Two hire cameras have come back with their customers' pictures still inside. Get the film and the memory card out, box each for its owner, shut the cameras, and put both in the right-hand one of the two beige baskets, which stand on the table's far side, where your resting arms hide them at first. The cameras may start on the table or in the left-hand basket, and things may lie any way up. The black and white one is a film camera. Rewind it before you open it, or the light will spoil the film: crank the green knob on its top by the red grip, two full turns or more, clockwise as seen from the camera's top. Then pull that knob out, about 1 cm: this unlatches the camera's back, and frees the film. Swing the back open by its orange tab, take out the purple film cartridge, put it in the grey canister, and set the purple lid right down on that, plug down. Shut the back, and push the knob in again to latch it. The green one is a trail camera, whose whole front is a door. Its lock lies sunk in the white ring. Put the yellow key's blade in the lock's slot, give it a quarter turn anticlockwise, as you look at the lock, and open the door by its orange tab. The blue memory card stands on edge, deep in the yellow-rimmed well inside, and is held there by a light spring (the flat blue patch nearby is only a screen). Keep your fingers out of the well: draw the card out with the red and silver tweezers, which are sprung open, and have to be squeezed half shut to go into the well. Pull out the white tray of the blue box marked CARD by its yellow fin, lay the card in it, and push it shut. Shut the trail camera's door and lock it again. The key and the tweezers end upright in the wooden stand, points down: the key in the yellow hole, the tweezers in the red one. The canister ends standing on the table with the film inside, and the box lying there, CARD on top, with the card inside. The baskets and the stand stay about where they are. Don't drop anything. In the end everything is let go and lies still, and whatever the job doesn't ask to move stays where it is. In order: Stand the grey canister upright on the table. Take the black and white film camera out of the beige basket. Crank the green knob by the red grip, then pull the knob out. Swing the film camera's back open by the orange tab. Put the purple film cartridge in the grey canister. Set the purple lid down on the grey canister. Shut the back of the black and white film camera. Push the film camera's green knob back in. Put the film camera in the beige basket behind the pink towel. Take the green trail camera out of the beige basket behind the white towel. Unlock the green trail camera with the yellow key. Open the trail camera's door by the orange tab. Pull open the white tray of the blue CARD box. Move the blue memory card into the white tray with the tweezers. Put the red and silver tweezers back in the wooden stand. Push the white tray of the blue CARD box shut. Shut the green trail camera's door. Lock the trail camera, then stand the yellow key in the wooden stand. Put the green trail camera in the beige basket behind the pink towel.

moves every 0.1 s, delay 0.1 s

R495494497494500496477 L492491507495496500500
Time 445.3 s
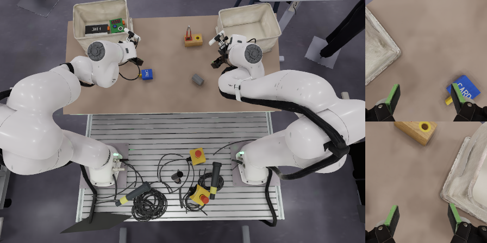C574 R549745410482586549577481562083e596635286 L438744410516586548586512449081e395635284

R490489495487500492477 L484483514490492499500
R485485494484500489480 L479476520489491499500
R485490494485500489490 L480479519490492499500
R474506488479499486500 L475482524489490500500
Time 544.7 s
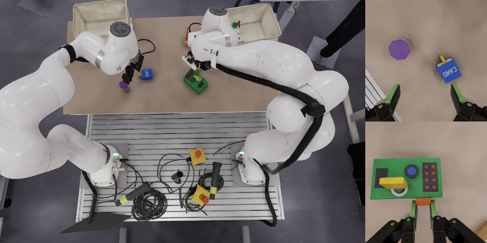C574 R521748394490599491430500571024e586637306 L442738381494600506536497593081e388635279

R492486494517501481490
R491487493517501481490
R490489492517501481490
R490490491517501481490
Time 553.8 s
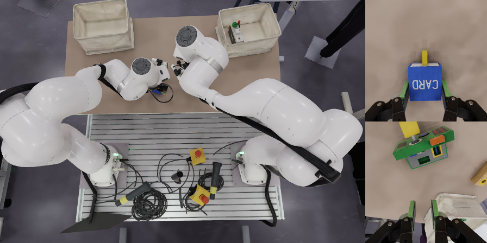C574 R527721381526594522459491591030e587636277 L467764373505599516595501468051e398635288

R494514527496530512500
R490516530494533511500
R487515526493533510500
R481512520492533508500
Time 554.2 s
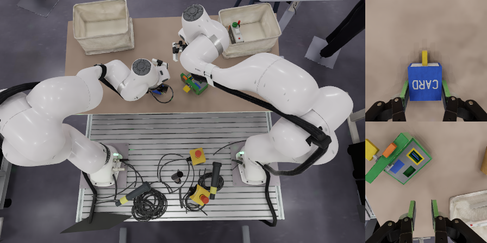C574 R524728391518598505504494600030e585636294 L468765373505598517595501468051e399635289

R480512519492533507500
R476514517491533505500
R474514514490533504500
R470513510488533502500
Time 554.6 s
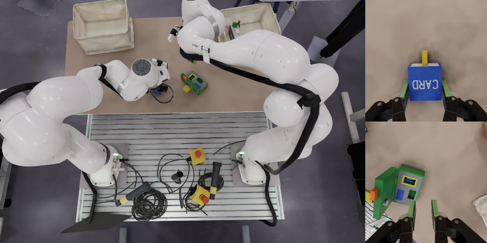C574 R515735398507599486552508585030e584640315 L468765373505598517595501468051e399635289

R468512508488533501500
R465514504487533499500
R465514502486532498500
R463514498485531496500
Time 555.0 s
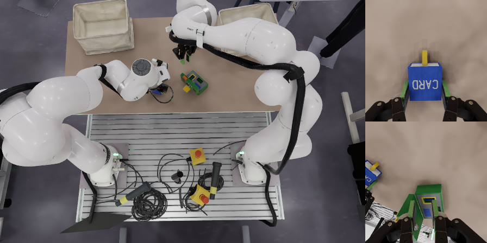C574 R502742400497594467586519547030e581649332 L467765373505598517595501468051e399635289

R462514497484531495500
R460515491484530493500
R459515489483529493500
R465512488486523493500
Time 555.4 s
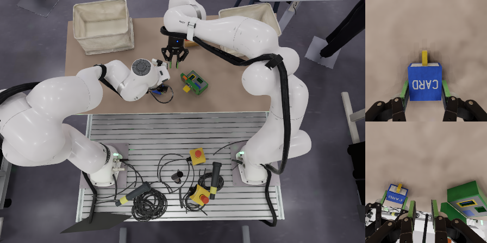C574 R487749396487586450599514500030e574661343 L467765373505598517595501468051e399635289

R472509491488518495500
R477505491490515495500
R478505490490514495500
R487503494494508497500
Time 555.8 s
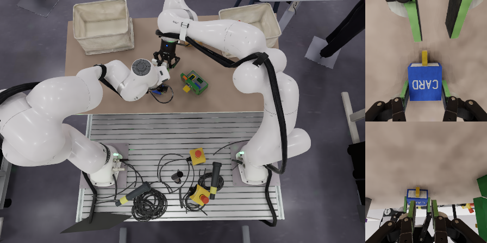C574 R476754391481578440596501472030e569668348 L467765373505598517595501468051e399635289

R495499500
R501494503
R500495501
R499497500
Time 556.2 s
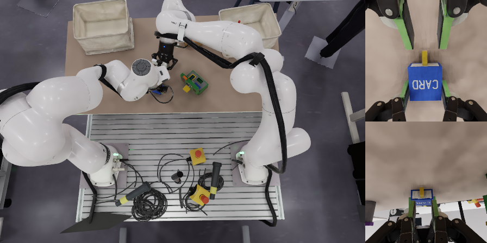C574 R474755390481576438595498468030e568671349 L467765373505598517595501468051e399635288

R499497500
R499497500
R500498501
hold
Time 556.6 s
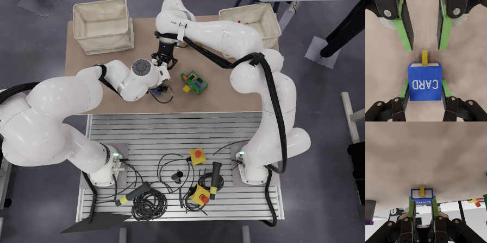C574 R474755390480576438595498468030e568670349 L467765373505598517595501468051e399635288

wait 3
R497505496
R494512491
R493517487
R494516488
R496512490
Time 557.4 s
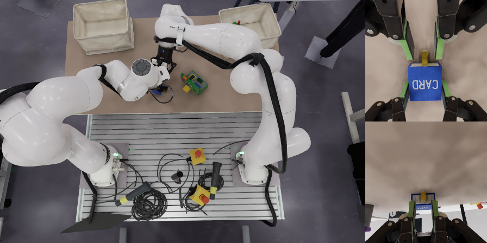C574 R472760386480576438595498468030e567670349 L467765373505598517595501468051e399635288

R497510492
R498505495
hold
R500498501501500500470
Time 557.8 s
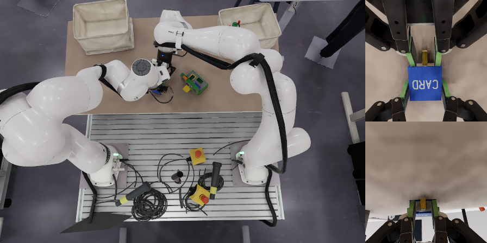C574 R471763384480576438595499467030e567670348 L467765373505598517595501468051e399635288

R500499501500500500470
R500500500500500500473
R500501500500500500484
R499500500500500500492
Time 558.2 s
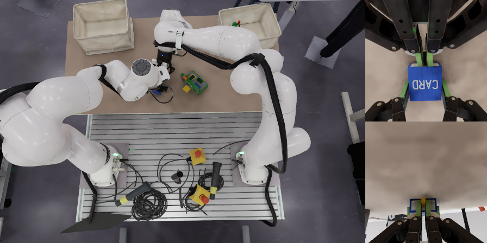C574 R471763384480576439595499467008e567669348 L467765373505598517595501468051e399635288

R499500500500500500493
R502500507500500500493
R505500514
R506500518
R505500515
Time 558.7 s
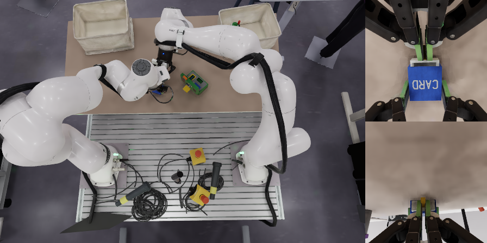C574 R472763387480576439594499467008e567671349 L467765373505598517595501468051e399635288

R503500510
R502500506
R502500506
R502500506
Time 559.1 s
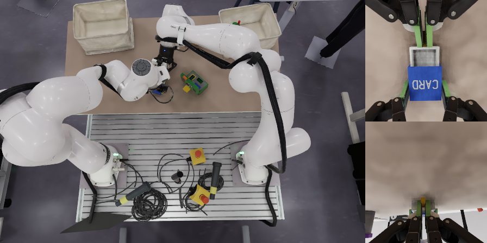C574 R473763391480576438594499467008e567673351 L467765373505598517595501468051e399635288

R503500508
R503501509
R502501508
R501501505
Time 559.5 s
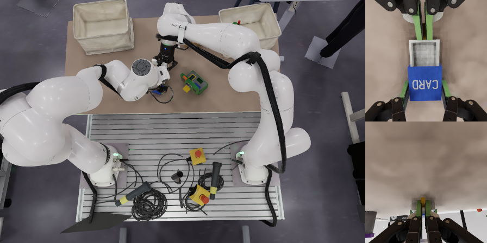C574 R474763393480576438594499467008e567675352 L467765373505598517595501468051e399635288

hold
hold
hold
R500500501501500500523 L501500500499501500523
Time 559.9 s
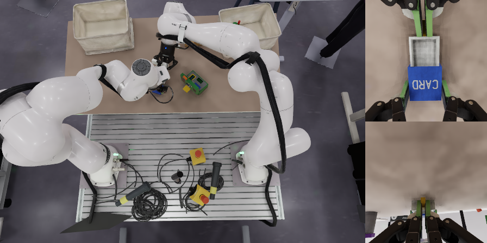C574 R475763394480576438594499467008e567675352 L467765373505598517595501468051e399635288

R500500501501500500523 L501500500499501500523
R500500501500500500521 L501500500499500500523
R501500499500500500512 L503498502501500499517
R503487504 L503488502501500499508
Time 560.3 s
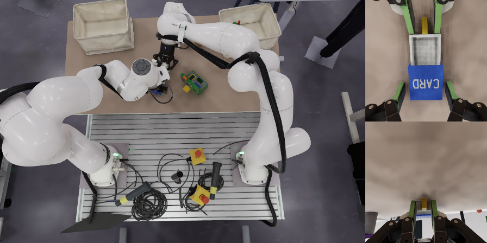C574 R474763394480576439595499467029e567675352 L467765372504599516594501467070e399635288

R505473509 L502478501
R518465523512496500514 L501471499
R528468534524493499514 L502471498
R535474537531492498510 L502484499
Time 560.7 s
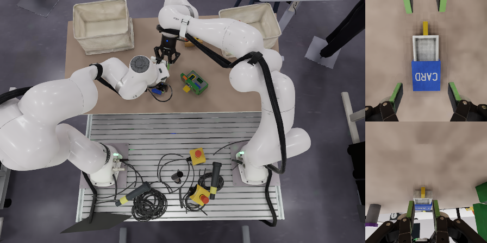C574 R478753402481583448596504471039e569671349 L467758372504599517594502467074e396635284

R537479536531491498500 L503494501
R539487541531491497500 L503499502
R540489543531491495500 L503499502
R538491541530491494500 L503498502
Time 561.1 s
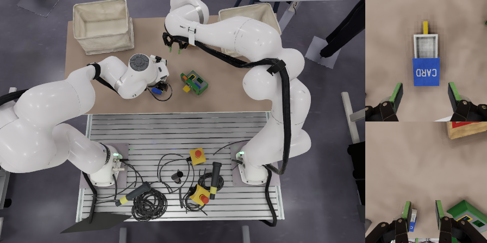C574 R492744421487599488599511488044e575654336 L466755372504599516594502467074e394635282

R537493539529491493500 L503498502
R530499531523493494500 L503498502
R523501523518494495500 L503498502
R518501519516495496500 L503498501
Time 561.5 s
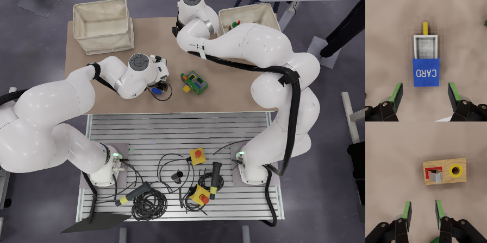C574 R505741436494597525600505504044e579647328 L467755372504599516594501467074e394635282

R519501520516496495500 L502499500
R512502510509498497500
R504501502
R500498499
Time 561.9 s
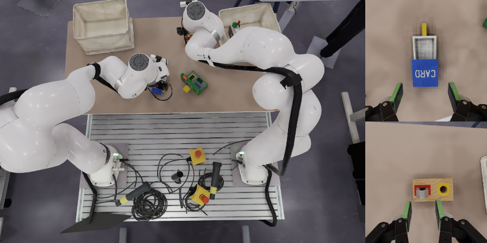C574 R510742443496591541599500510044e580646326 L467755372505599516594501467074e394635282

R501499499
R502500499
hold
hold
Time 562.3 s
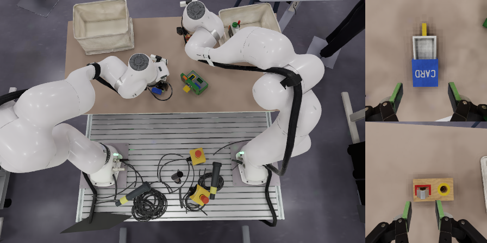C574 R510742443496591540600500510044e580646326 L467755372505599516594501467074e394635282

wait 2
R500508502
R500517505500501499500
R499522509
R498520512
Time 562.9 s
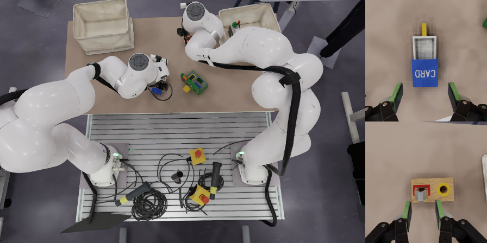C574 R510746444497592540600499509044e580647328 L467755372505599516594501467074e394635282

R499514510
R499513508
R498507504
R498502502
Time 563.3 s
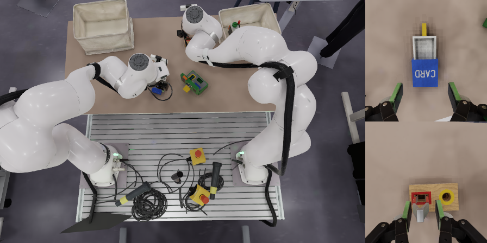C574 R510752447497592540600499509044e578650332 L467755372505599516594501467074e394635282

R499498501501500500476
R500499501501500500476
R500501501501500500480
R500501501501500500490
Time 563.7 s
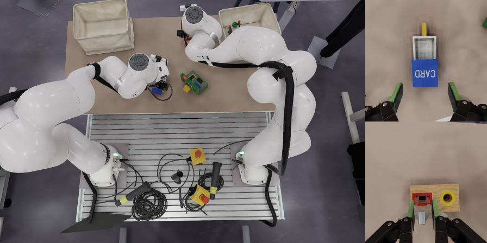C574 R510752447497592540600499509026e578650332 L467755372505599516594501467074e394635282

hold
hold
hold
hold
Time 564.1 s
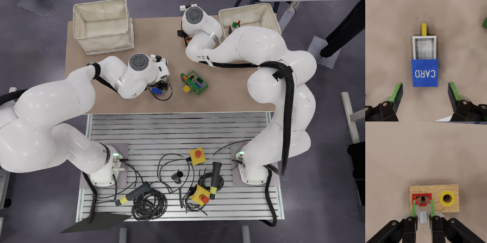C574 R510752447497591541600499509021e578650332 L467755372505599516594501467074e394635282

hold
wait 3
R500490500
R500479500
R500468499
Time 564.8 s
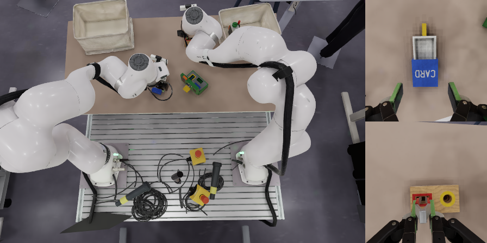C574 R510750447497591541600499509021e578650332 L467755372505599516594501467074e394635282

R500465498
R504476486497493498500
R509485475494486496500
R513491462493480495500
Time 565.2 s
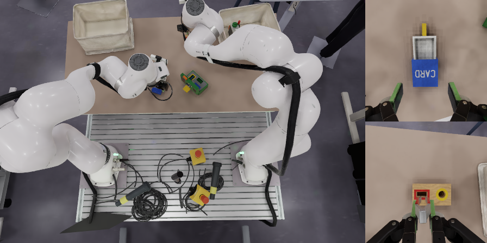C574 R511740444497592539599497516021e580646326 L467755372505599516594501467074e394635282

R513491458493477495500
R511491456493477496500
R510490458493477497500
R509487461494476498500
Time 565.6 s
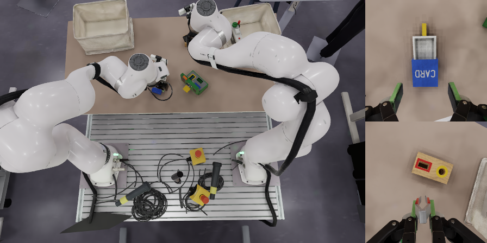C574 R516736428493595529588492547021e585640314 L467755372505599516594501467074e394635282

R508487461494475498500
R507486463494475498500
R505486464494476499500
R504487467495476500500
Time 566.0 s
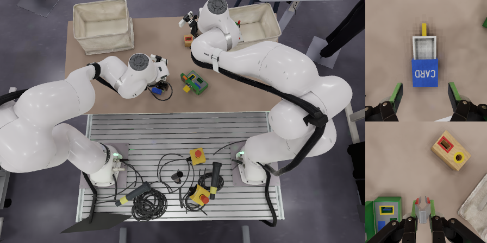C574 R520732413488598518565494576021e587636301 L467755372505599516594501467074e394635282

R505487468495475501500
R502488470495475501500
R501488472495475502500
R499492475496475503500
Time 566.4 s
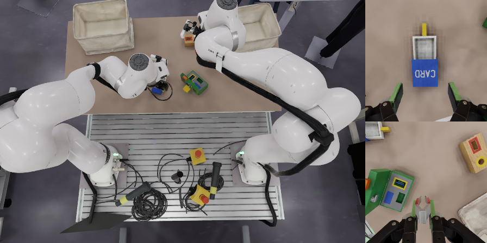C574 R522727401484599507533499594021e589635292 L467755372505599516594501467074e394635282

R498493476496475504500
R497496479497475504500
R496497481497475505500
R495501486497476506500
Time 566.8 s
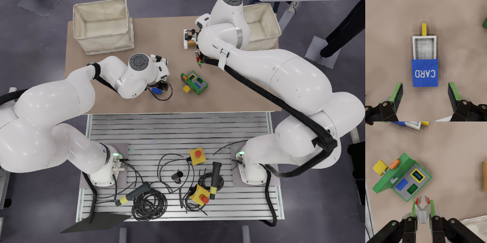C574 R522725392480598495497504600021e590635290 L467755372505599516594501467074e394635282

R494504488497476506500
R491510493498476507500
R489513495498476508500
R491515499499479507500
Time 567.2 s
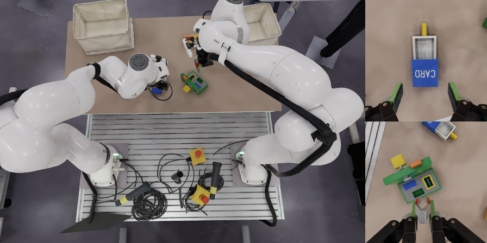C574 R520729387475596484462506593021e590635294 L467755372505599516594501467074e394635282

R491514501499482506500
R491513502499485506500
R491512502499487506500
R493514504499488506500
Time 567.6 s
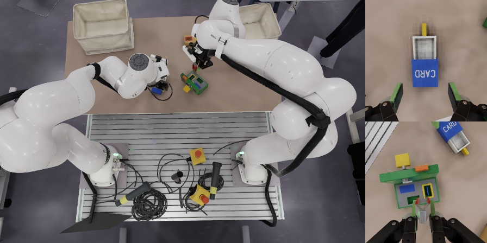C574 R517736388473593476440503580021e588636302 L467755372505599516594501467074e394635282

R492514504500488506500
R494508503500493504500
R496500501
R497494499
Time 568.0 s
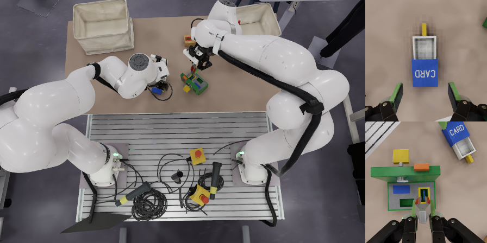C574 R516742389471592472431500572021e587638308 L467755372505599516594501467074e394635282

R498496498
hold
hold
hold
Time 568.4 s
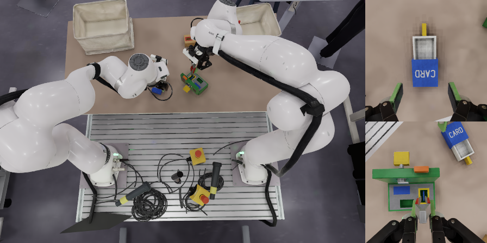C574 R515741389470591472431500572021e587638308 L467755372505599516594501467074e394635282

hold
R499502501 L500489500499500500500
R499504501498500500500 L500478500
R499506502 L500474499498500500500
R499506502498500501500 L499481498497500501500
R499506501 L500489499497500501500
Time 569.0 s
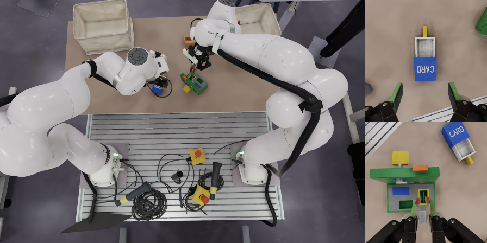C574 R515743389470591470431501572021e586638310 L467747372504599515595501467074e391635279

R499508500 L501488501497500501500
R500510500 L501483499495500501500
R499510500 L500477499493500502500
R499509500 L501484500495501501500
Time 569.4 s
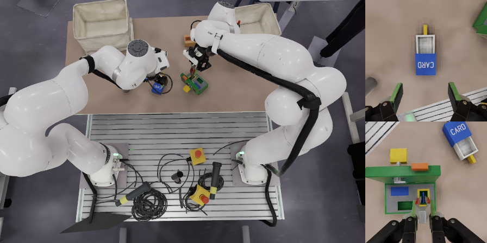C574 R515746389470590470431501572021e586639311 L467741372503600509595501468074e391635279

R499509501 L501496500
R499506500 L501505499
R499502500 L501502500
R499500500500500500479
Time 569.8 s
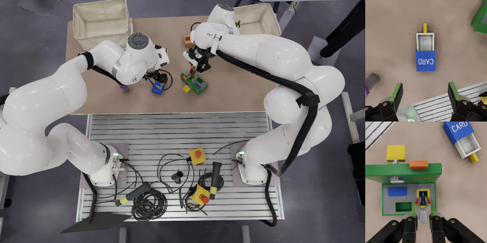C574 R515749389470590470431501572021e586639312 L467739372502600506594500467074e391635280

R500500500500500500479
R500500500500500500482
R500500500500500500483
R500500500500500500483
hold
R500490500
R500480500
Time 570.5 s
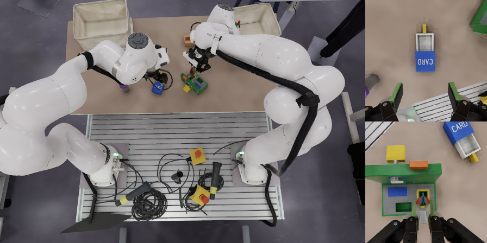C574 R515749389470590470431501572018e586639312 L467739372502600506594500467074e391635280

R500470500
R500470500
R492473508496506499490
R484472516492512500490
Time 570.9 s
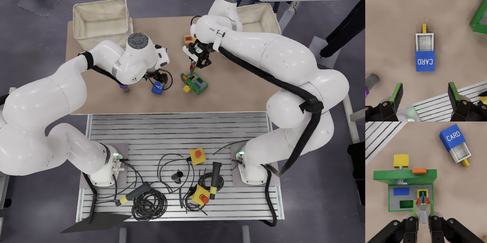C574 R514738389469590470432501574018e586638310 L467739372502600506594500467074e391635280

R465478528485519501490
R454486534479525501490
R446499534476526500490
R446503529475525499490
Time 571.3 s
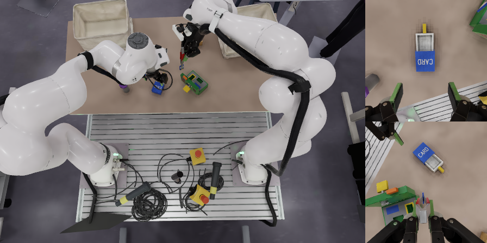C574 R499731400458582460458521588018e583644323 L467739372502600506594500467074e391635280

R451508518475524498490
R454513513474523498490
R466522503472522497490
R475525497471521496490
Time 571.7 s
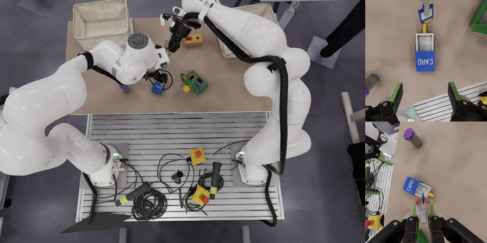C574 R479736406445566449492556582018e577657340 L467739372502600506594500467074e391635280

R490522489476516496490
R498516486482512497490
R506513483484510497490
R510515482484509497490
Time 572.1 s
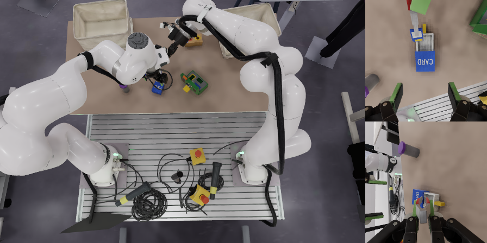C574 R476745401437552443513580559018e576662346 L467739372502600506594500467074e391635280

R507510488491505499490
R502501496
R498495501
R499498500
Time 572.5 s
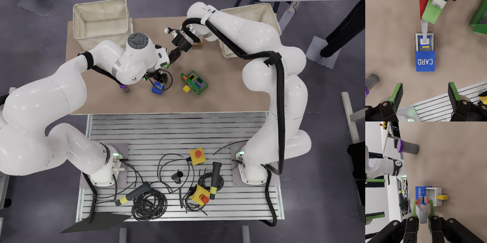C574 R478748398434547441517586549018e578661345 L467739372502600506594500467074e391635280

hold
hold
hold
hold
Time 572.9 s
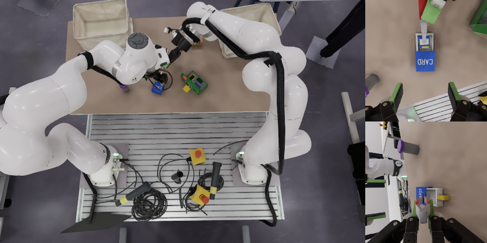C574 R478748398434547441518585549018e578661345 L467739372502600506594500467074e391635280

R500505499
R499511498
R499515498500500499490
R499515498
R498511497
R498509494
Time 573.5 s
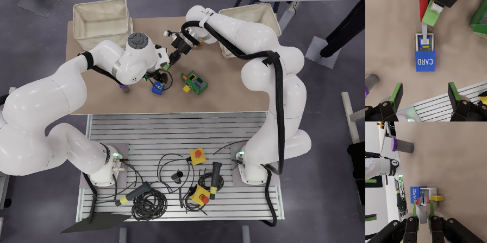C574 R478753397435548441519585549018e577662346 L467739372502600506594500467074e391635280

R497507493
R496505492
R497502495
R499501498
